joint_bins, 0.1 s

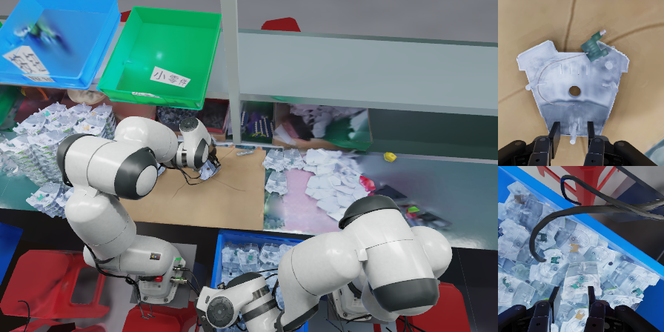R joints 58 16 44 -138 -21 147 -3, -120 91 67, 1 0 -100, 85 53 0, 35. L joints -3 15 -15 -144 -14 164 -133, 454 225 29, 4 -14 -99, 78 62 -6, 34. Camera -49 31 1155, 40 3 -91, 8 -100 0

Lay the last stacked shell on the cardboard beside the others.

128 128 128 128 128 128 128 98 130 116 128 124 126 120 130 97
